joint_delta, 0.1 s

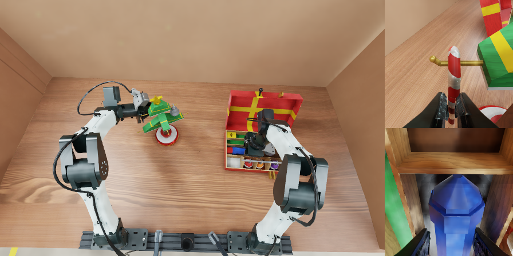R joints -4 114 78 -53 -10 88, 363 -249 32, 2 20 -98, -100 5 -1, 38. L joints 6 127 89 -14 68 49, 508 157 147, 35 -88 -32, -93 -37 1, 5. Camera 54 -19 862, 45 2 -89, 3 -100 -1

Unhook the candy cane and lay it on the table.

R500501500500500500504 L503501505490505510495
